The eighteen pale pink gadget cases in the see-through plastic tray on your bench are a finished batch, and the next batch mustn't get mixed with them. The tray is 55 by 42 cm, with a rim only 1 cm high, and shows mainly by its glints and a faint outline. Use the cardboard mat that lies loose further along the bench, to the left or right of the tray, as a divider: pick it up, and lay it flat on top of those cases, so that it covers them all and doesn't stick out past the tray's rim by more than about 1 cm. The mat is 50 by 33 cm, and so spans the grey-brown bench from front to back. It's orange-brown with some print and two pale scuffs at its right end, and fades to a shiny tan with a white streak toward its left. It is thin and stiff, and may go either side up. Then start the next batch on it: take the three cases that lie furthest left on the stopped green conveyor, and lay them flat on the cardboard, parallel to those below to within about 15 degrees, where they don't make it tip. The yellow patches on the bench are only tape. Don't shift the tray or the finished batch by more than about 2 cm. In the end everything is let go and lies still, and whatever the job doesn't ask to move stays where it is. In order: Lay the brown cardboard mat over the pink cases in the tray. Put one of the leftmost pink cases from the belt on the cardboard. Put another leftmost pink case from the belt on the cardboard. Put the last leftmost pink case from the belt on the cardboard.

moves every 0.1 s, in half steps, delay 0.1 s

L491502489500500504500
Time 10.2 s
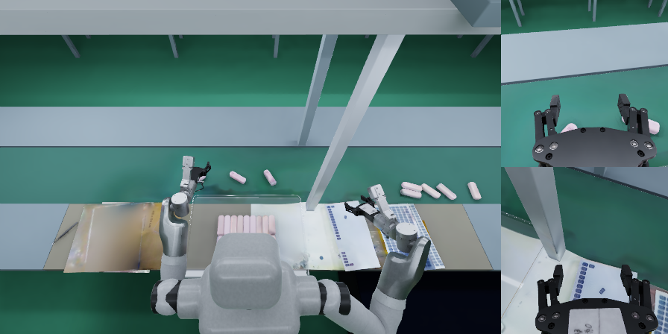C558 R608746364472557577593496537071e606753252 L444751415514529595599499486070e426772285

L484506477501500508500
L465512452499502518500
L453516433500504524500
L438520414500502530500
L431526401500502534500
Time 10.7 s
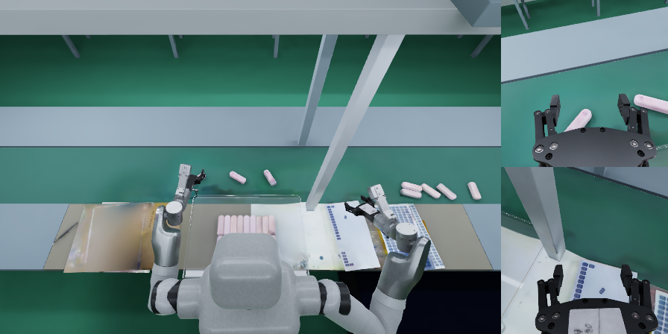C558 R608746364472557577593496537071e606753252 L437753405511530595598512484070e418770273

L428528395499504536500
L428532393497504538500
L428530395499502538500
L428532395497502536500
L426536395498506534500
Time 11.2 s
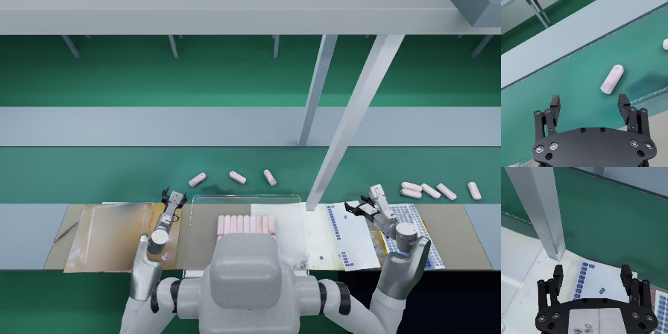C558 R608746364472557577593496537071e606753252 L419758379504531595588543482070e405756242

L455526435497504520500
L480518473494498506500e494468472
Le490486497
hold
hold
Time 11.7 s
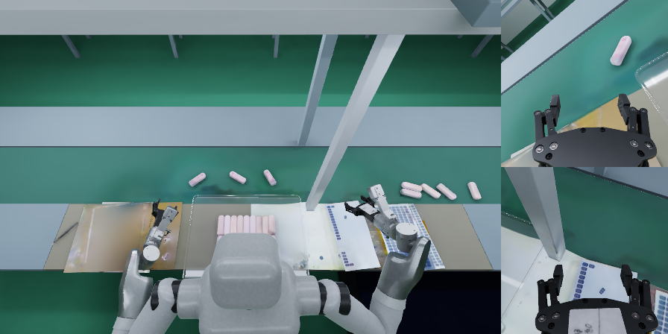C558 R608746364472557577593496537071e606753252 L411763369502533594582553480070e405744226

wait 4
L493504488500502504500
L484508475503506508500
L464520448501510516500
L447530426500512524500
L429538403500516532500
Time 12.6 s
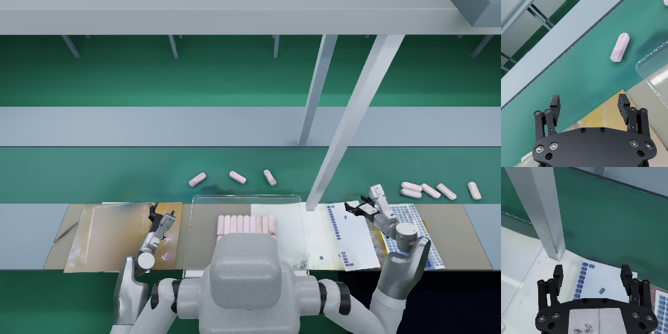C558 R608746364472557577593496537071e606753252 L408763362507530595575561476070e408738220

L420542391501520536500
L412548386501516536500
L414548386501514536500e550482468
L416552388501506536500e561508478
L414550392503498536500
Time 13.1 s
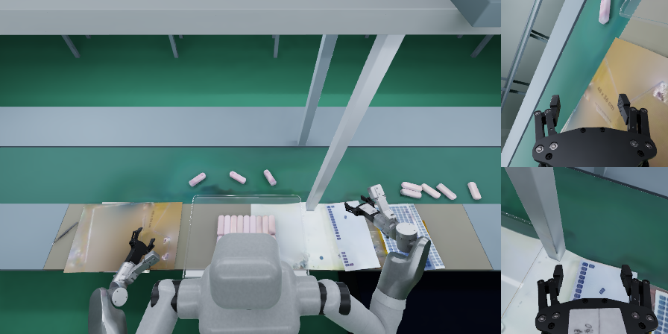C558 R608746364472557577593496537071e606753252 L391772335515530594545583467070e418727208

L418552396504490534500
L420556395504484532500
L423556397504480530500
L423556399506480532500
L432550411506480528500
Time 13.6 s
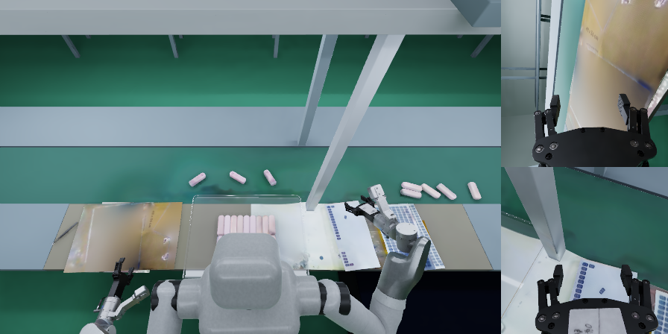C558 R608746364472557577593496537071e606753252 L372786309498529596518594472070e434736207

L440542422506482524500e502506504
L458528447505488516500e477476490
L477530460499494508500
L491518481
L496508494e494494496
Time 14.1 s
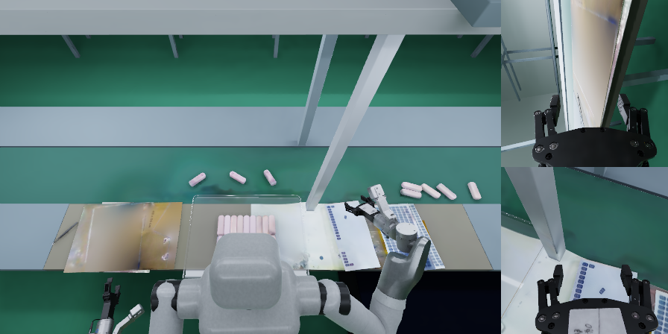C558 R608746364472557577593496537071e606753252 L360794294483524596505597477070e437739209

Le494494496
hold
hold
hold
L497522508502500500500
L491542519504500502500
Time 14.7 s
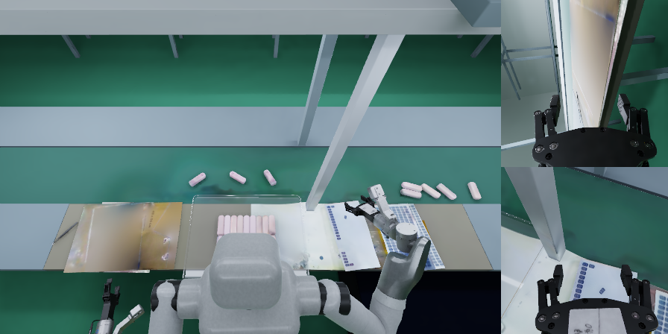C558 R608746364472557577593496537071e606753252 L360795294483523596504597477070e435740209

L487568539508500501500
L484584551510500501500e447552550
L489568565506500500500e457544547
L495548571
L498522560
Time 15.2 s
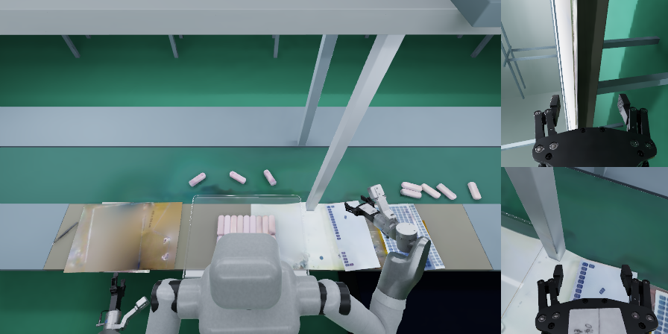C558 R608746364472557577593496537071e606753252 L357811305482519597503598482070e427749218

L501512548
L500516524
L501522510
L500522500
L500520502
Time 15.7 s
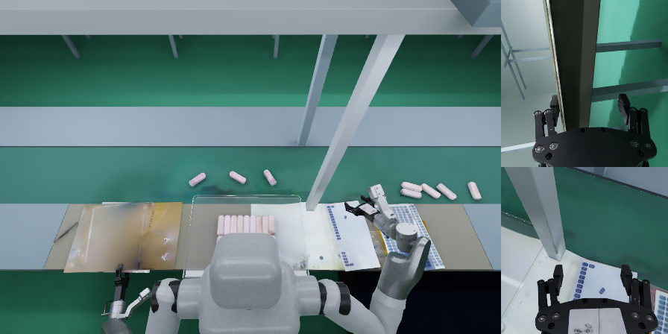C558 R608746364472557577593496537071e606753252 L357815312483517597503599483070e425754223

L501520490
L502520478
L504520472
L504520468
L504520476
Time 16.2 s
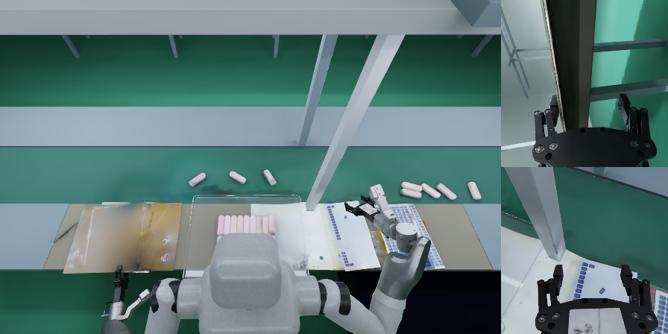C558 R608746364472557577593496537071e606753252 L356815311482515597502599485070e424754223

L505520484
L505520488
L503518488
L503518488
L505520488
L505520488
L503518488
L505518480
L504520470
L503520464
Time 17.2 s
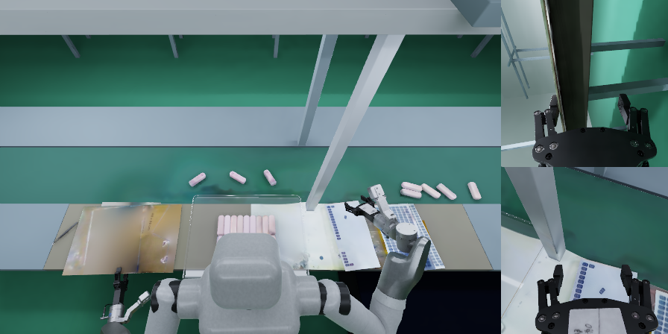C558 R608746364472557577593496537071e606753252 L356815309483515597502599485070e424753223

L503520464
L505514464
L505510464
L504510474
L503510486
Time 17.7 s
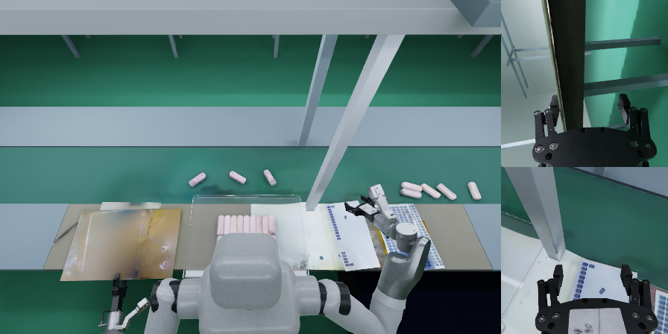C558 R608746364472557577593496537071e606753252 L356815302483517597502599484070e424751221

L503508492
L504508494
L504510494
L504510494
L504508494
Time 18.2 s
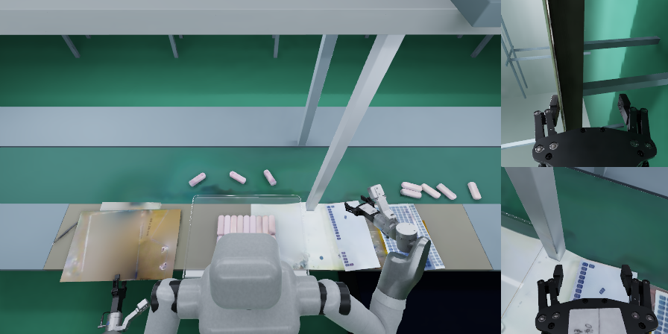C558 R608746364472557577593496537071e606753252 L356815302483517597503599483070e424751220

L504508496
L502506496
L502506498
L502504498
hold
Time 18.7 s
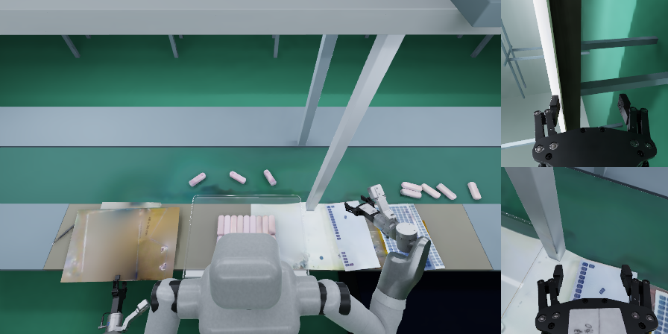C558 R608746364472557577593496537071e606753252 L357816301482518597503598483070e424751220

hold
hold
hold
hold
hold
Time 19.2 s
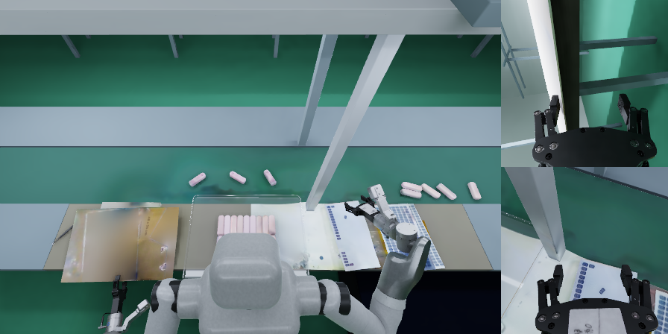C558 R608746364472557577593496537071e606753252 L357816301482518597503598482070e425751220

hold
L500486500502500500492
L500472500502500500492
L498470506508498503480
L497474510514498505484
L497474514518498505476
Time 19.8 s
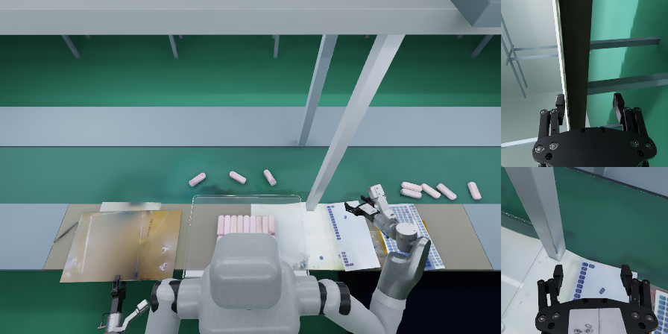C558 R608746364472557577593496537071e606753252 L357813301482515597503599485054e426750219

L495476514518498505483
L493476515518500505476
L493476515516500503484
L493480511510498503479
L494484506506498502487
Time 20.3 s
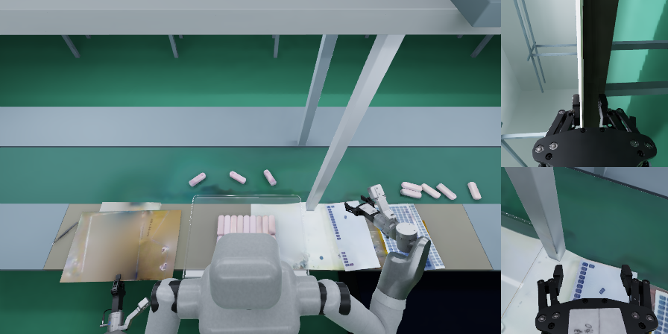C558 R608746364472557577593496537071e606753252 L357809303482502598501600498019e425753222

L496486502504500502484
L496492500502500502490
L496498500
hold
hold
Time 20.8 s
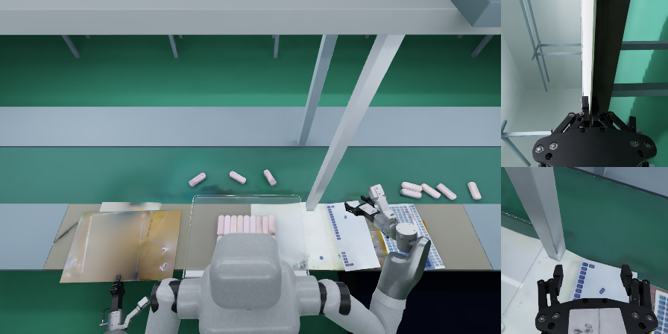C558 R608746364472557577593496537071e606753252 L357807304481500598500600500002e425753222

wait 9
R486502499496500506500 L500492500
R472506496495500512500 L502486500
R441510494490498523500 L512470499500500498498
R419514490482498531500e504496498 L522458500
R397516489479496540500e537440457 L546448501504500498498
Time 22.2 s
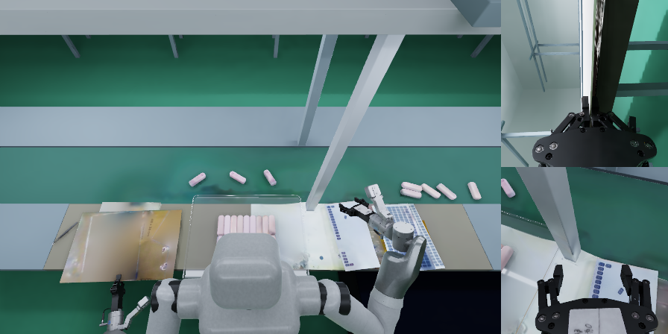C558 R599748363464558573592511537071e606754253 L359804304481502598501600498002e429751219

R387528484473496544500 L562440502506500496498
R368538477466496553500e537432461 L584444500504502494498
R348542473460496561500e523460478 L598448501504502494498e555438452
R333544470457496567500e507484491 L610458502504502494498e547428455
R327544468457494569500 L620470501502504494498
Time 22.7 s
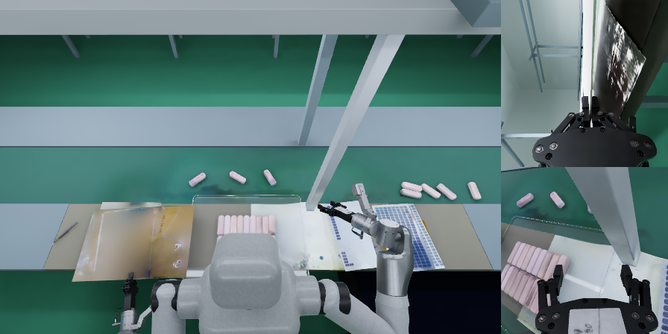C558 R576751362444553564582546535071e611745247 L379793304482502598506600499002e443741209

R327544468458494565500 L622476499504502494498
R340536473466494557500e524466500 L618476502504500494498e538436475
R364536478477494540495e534456506 L602480503504498494498e512434477
R376550473478494530495 L594484501502502494498
R370546475482496527491 L566486501
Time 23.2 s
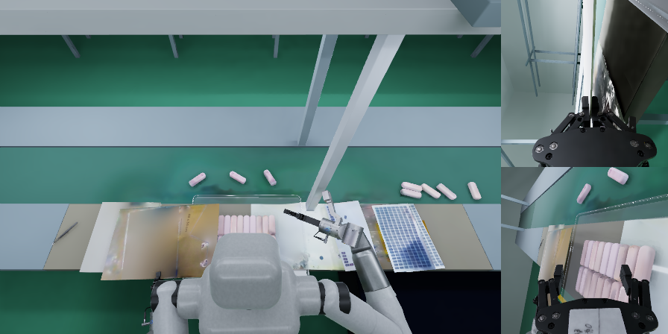C558 R539760357421535549549585518068e612744249 L409790304484504599512599498002e453726203

R368540479488496525494 L538486501e483474491
R366538479490496525491 L514488503e457478489
R368538483488498525494 L508492503
R370540483488498525491 L500492504
R370538483488498525493 L496490504e458490495
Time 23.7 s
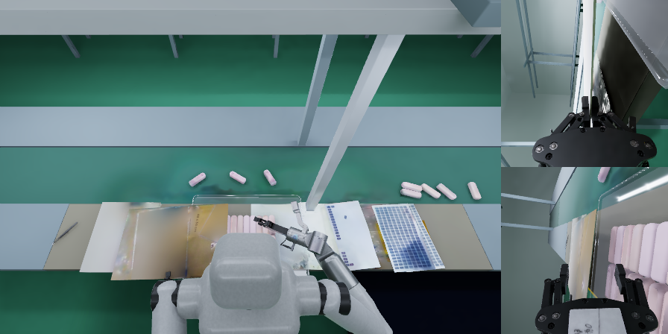C558 R506771352414523545530595508056e602757253 L416789304484504599513599498002e451721201

R385534486488498523492 L496490502e445488494
R399530487489498519495 L504492504
R429522493493498513500 L498496502
R451514493495500508500 L496496500e460492499
R478506500 L498498500e458492499
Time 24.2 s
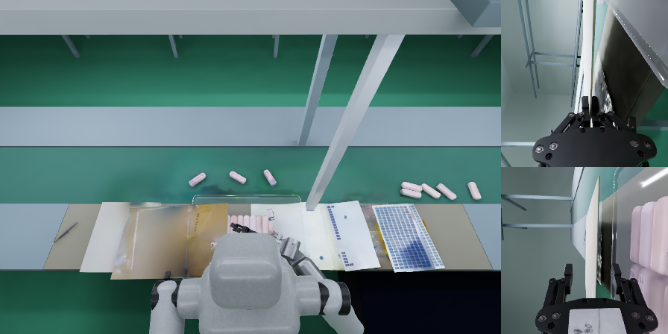C558 R482779349410513542514599500047e586768255 L416788304484503599512599499002e446719200

R492502499 L504502500
hold
hold
hold
hold
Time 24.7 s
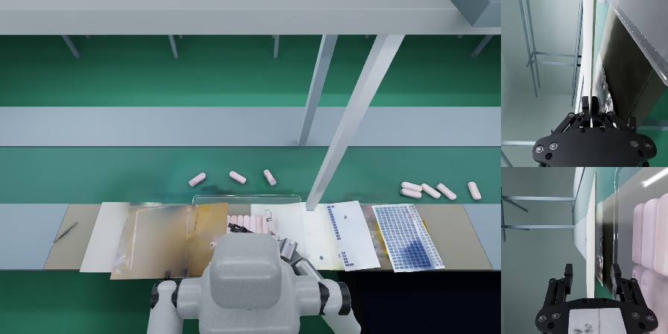C558 R480779349410512542513599499047e584769255 L416788304484503599512599499002e442718200

hold
hold
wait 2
R490502501500500502492
R478504502500500502492
R462508501500498502483
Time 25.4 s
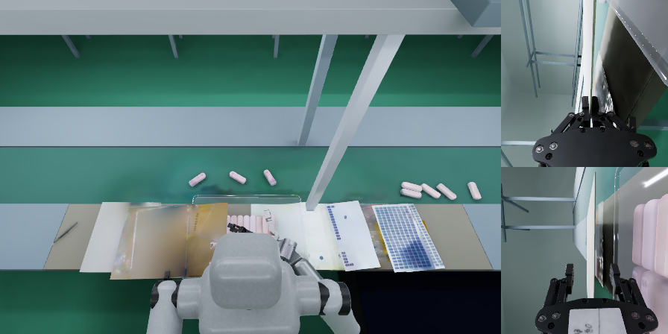C558 R479780349410512542513599499043e583770256 L416788304484503599512599499002e441718200

R450510504500498502487
R458508503500500502486
R468504502500500500492
R484502499500500500474
R494498500500500500477
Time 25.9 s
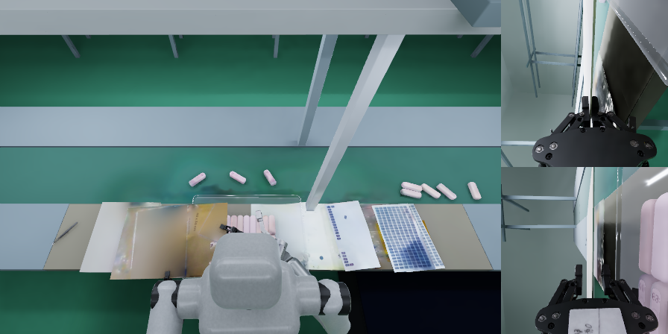C558 R470782349410511542512599500018e577772258 L416788304484503599512599499002e441718200

R500500500500500500488
hold
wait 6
L500500500500500498514
L502500498500500498509
R502500500 L502498494502500500524
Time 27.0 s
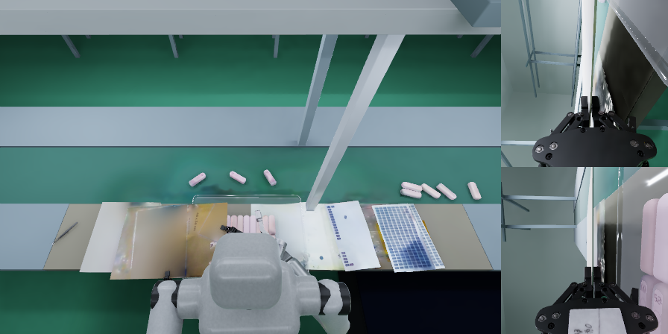C558 R469782349410511542512599500002e577772258 L416788304484503599513599499007e441718200

R504500500 L503498490502500500517e478490500
R526500500 L506502470500500500520e476480498
R546500501 L511502453498502500511
R577502505 L509504455498500498509
R597502505 L506502466498498498505
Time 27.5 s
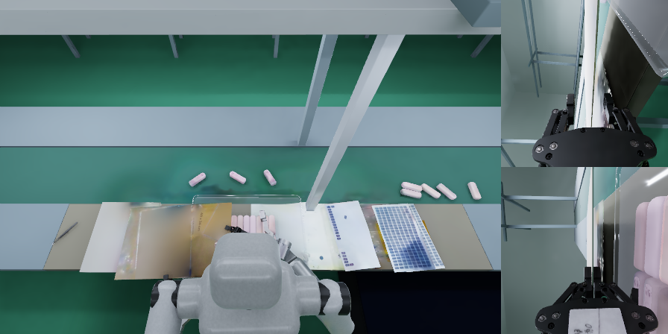C558 R476782349410511542511599500003e581770257 L417788298484502599513599500036e438715200

R615506506 L503502482
R621506505 L501502492
R623506505
R623506505e553458480 Le490498501
R623510507e545458483 Le490498501
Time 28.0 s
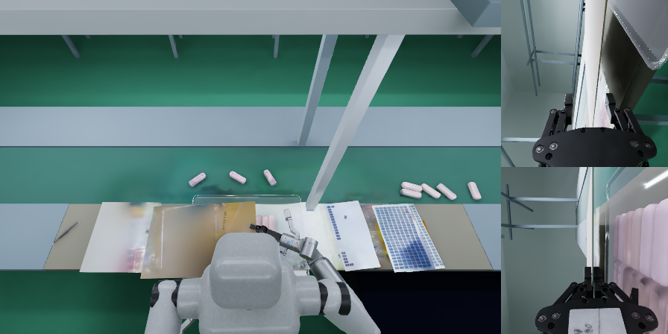C558 R505781350410510541511599500003e598761253 L418788294483502599513599500039e439713199

R623510509
R619512512
R613514514
R600516519
R590518522
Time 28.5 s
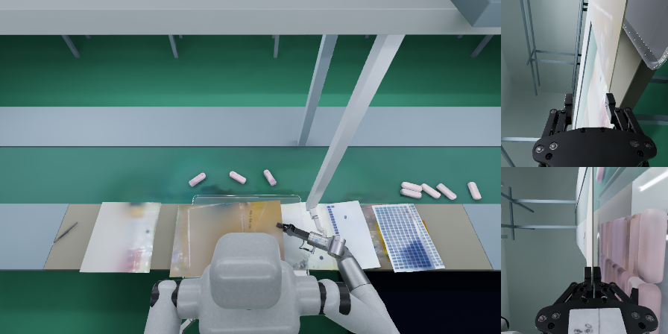C558 R534783353410510542511599500003e608751252 L418788294483503599513599500039e438713199

R574518525
R562518526e526478534
R544516521e524478534
R531518516
R519514511
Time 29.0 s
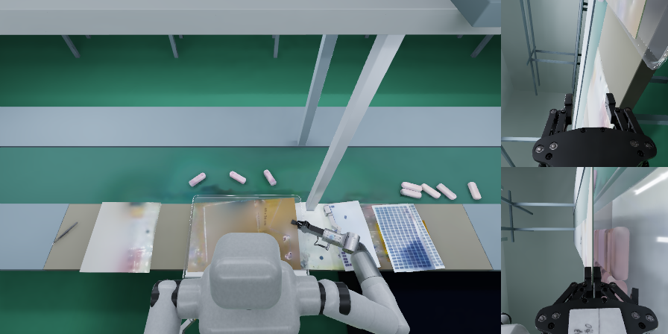C558 R549787358410511542512599500003e614746259 L418788294483503599513599500039e438713199

R513508509
R506504506500500496514e515482511
R502504502497500492512e519476509
R500504498497498490523
R498504498497500492516
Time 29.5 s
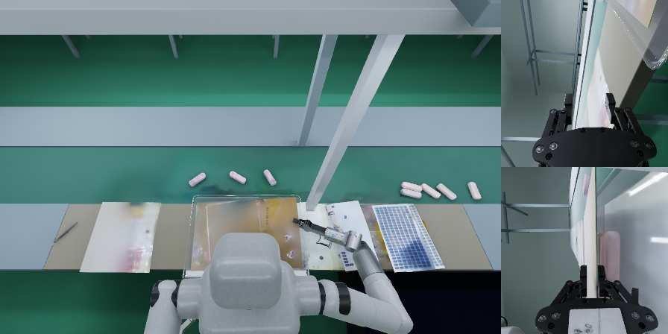C558 R551789359410514542515599499015e616744261 L418788294483503599513599500039e438713199

R500504500495500492524
R500504500495500492516
R500502500497500492524e514478505
R500502498498500494516e514476505
R500506496497500492524
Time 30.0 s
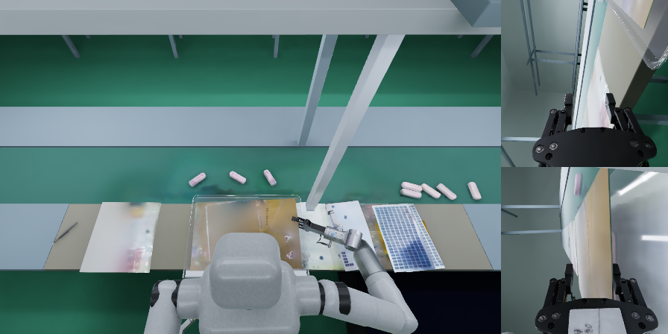C558 R551789359412521542521598496050e618741261 L418788294483503599513599500039e438713199

R500506498497500492516
R500502500498500496510
hold
hold
hold
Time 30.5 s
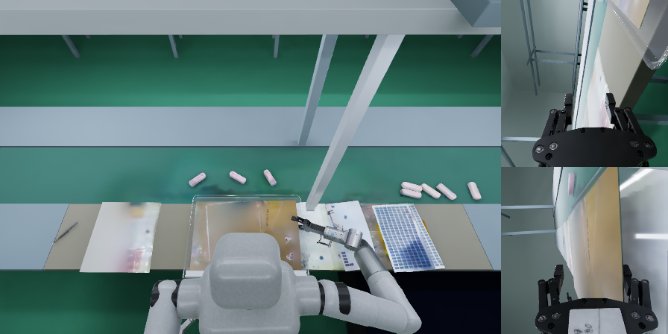C558 R551790359412525542525597494069e619738262 L418788294483503599513599500039e437713200

R506500498 L507498516500504494500
R512500497 L514496529499506488500
R524500492 L530488560498510474500
R533502490 L542484583495514462500
R541494485498500496500 L554474610497520454500
R543484481497500492500 L563474626496522448500
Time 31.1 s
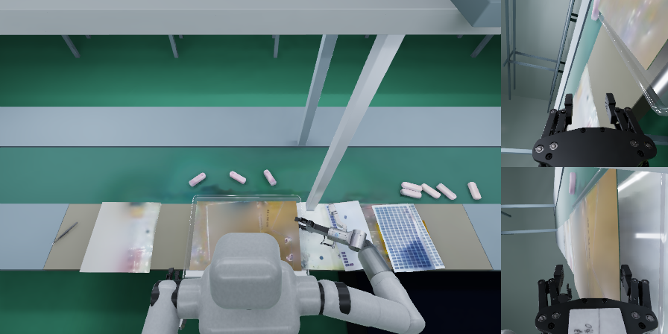C558 R556789357412524541524597494069e621735261 L424788308492510599535593493039e432714201

R523468478499502486500 L568468634498522446500
R502460474501502482500 L567466632498524444500
R464468468510500477500e507444461 L567466632498524446500
R438480468518502471500e488490439 L566464634498524448500
R413488484526500468500 L558466634494522450500
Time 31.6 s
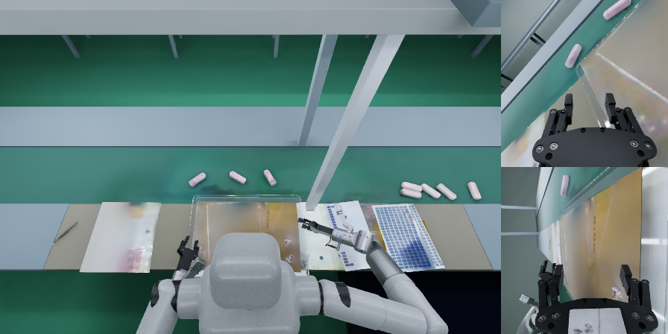C558 R556781353419536545540591499069e625720257 L440783340517515597574563477039e417729210

R400492507536498465500 L552468633493520456500
R396490533533492460500 L529478632484518471505
R398484553527486454500 L507486632473518484505
R411478578524482448500 L479488632466516500510
R411474605526482442500e429678607 L461492633461516513507
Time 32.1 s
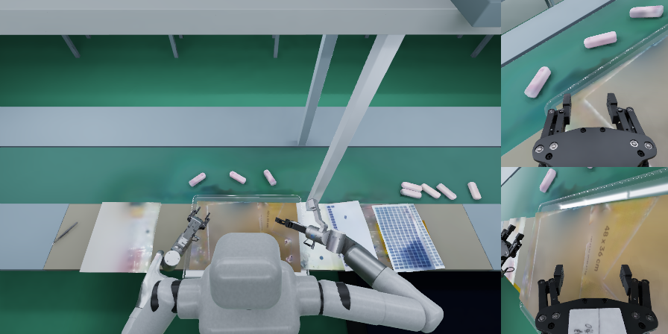C558 R536782359433553552570569520069e624724266 L448783371538529588584530454044e404751237

R411468635530482438500e400676651 L451490634457516517511
R420470650529480434500e385634687 L449490636455516517508
R445480654523482434500e389568692 L450490638455514517511
R468492645516488443500 L451492634457514517507
R490500585508494467500 L466486593475508512505
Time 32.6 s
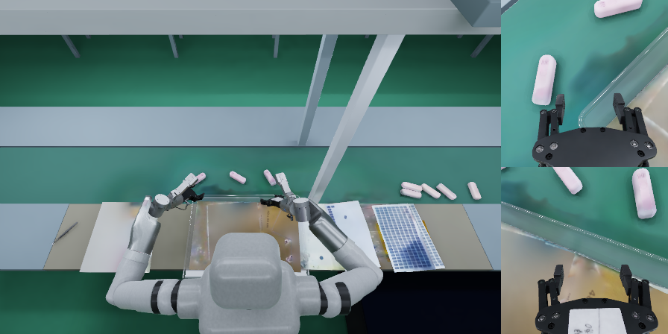C558 R523782388462574555590517539069e604750297 L437787401543568559572513432060e392750284

R492506579506494468500 L470486582477506510506
R506524608506494449500e437454607 L474502584467510508505
R496518613506494449500e432440611 L477492578474508508505
R503512604507496451500 L488486557486504505500
R499510572504496468500 L496492528494502502500
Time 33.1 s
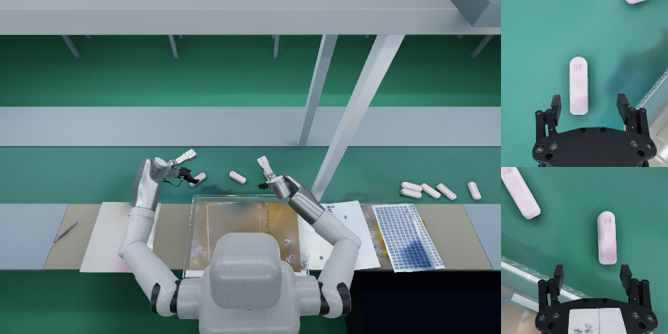C558 R523786413490581558587479544069e589744322 L429788419540584537566501425068e398736315

R497506546503498480500 L503494512e501478514
R504504524501500488500e488470523 L502496504e494486502
R498502506e501478512 L494498500
R506498506
R504500504
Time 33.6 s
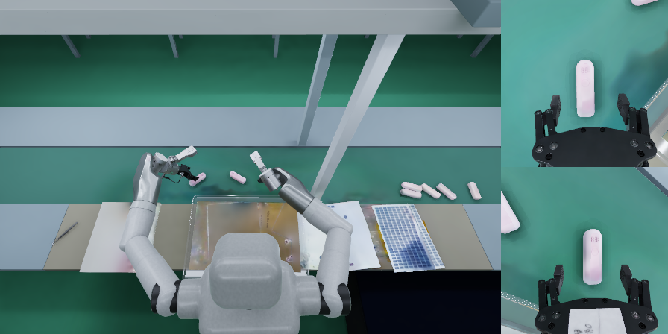C558 R523788421500581559583467545069e582737330 L429787422540585535566500425069e400732320

L504498500
hold
hold
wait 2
R507516510498502506500 L502518506
R513532519497502510500 L507538510
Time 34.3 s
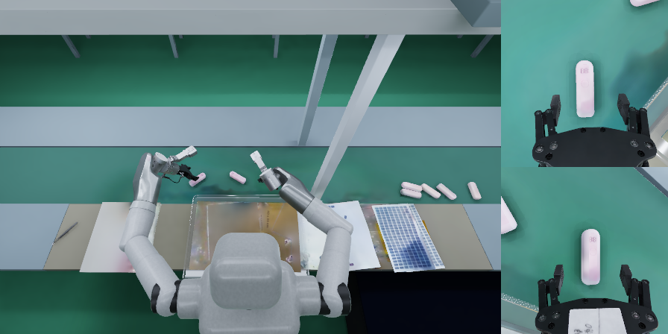C558 R523788422499581559583468545069e582736330 L429787422540585535566501425069e400733320

R530554530495504512488 L513564511498500500487
R535566538493506515488e505482508 L513578513498498500487
R530564524493506509482e498488506 L511570507498498498482
R521550513498502502488 L506556500498500498489
R502538502500500500488 L502540498498500500489
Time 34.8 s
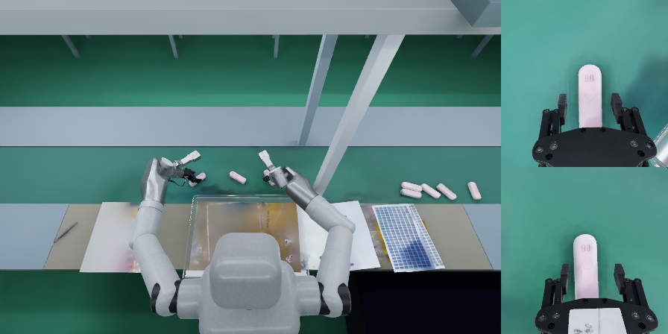C558 R528801428492582556588479543052e583734331 L431802425540584536566501425051e406736323

R502532496498500500494 L502530498498500500494
R498518496498500500472 L502516500500500500472
R500508498498500500474 L502508500500500500474
R498504498500500500483 L502502500500500500484
R498502496500500500488 L502502500500500500489
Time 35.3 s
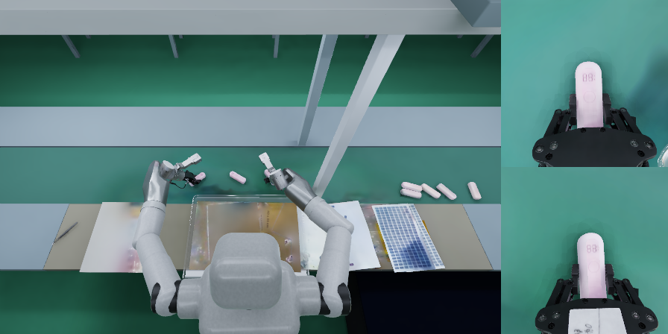C558 R529806429492583556588479543031e582735331 L431806425540585535566500425029e408737323

R498502496500498500488 L502502500500500500489
R496504496498498500488 L502502498500500500489
hold
hold
hold
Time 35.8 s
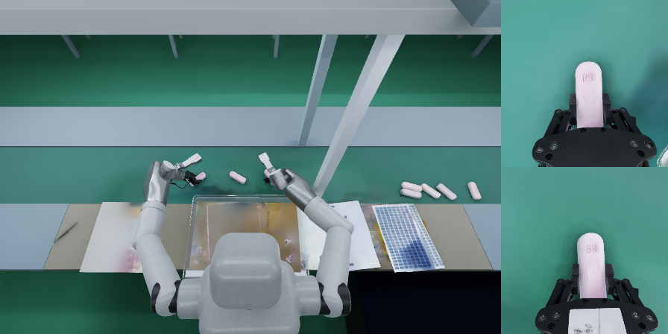C558 R528806429492583556588479543031e582735331 L431806425540584536566501425029e408737323

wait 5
R502488496500504502490 L498486498498494500490
R501474492498506502490 L500472496498490500490
R499444486500510506490 L509442489502482500490
R497420480501516508490 L517422481504474500490
R494426446501520510490 L543430455504472500490
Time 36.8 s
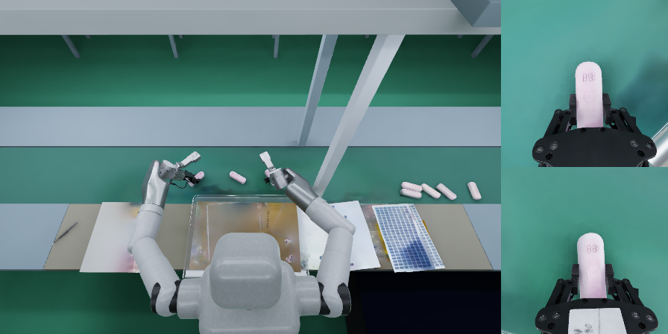C558 R529800425494584554591481538031e584736329 L431800422534586538575500434029e404739319

R492438418501520512490 L565446433502470498490
R492458388499520512490 L592462413502472498490
R495464378501524512490e547522453 L602468407504472498490
R493478370499522512490e560488466 L602478381498462504490e473506456
R497484372499522510490 L623484347494456504490e503538456
